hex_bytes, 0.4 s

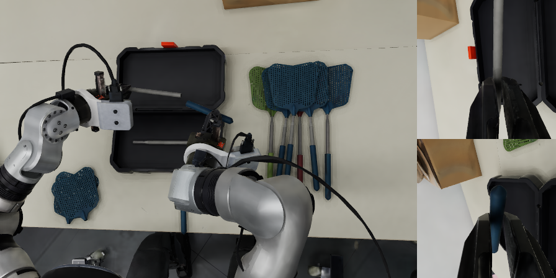R -111 699 205, 12 54 83, -22 83 -50, 12. L -280 687 263, 45 73 52, -14 63 -76, 7. Camera 864, -17 96 23, 98 17 0

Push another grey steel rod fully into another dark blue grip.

7FC8077FC800800800FFF83181080C800800800FFF
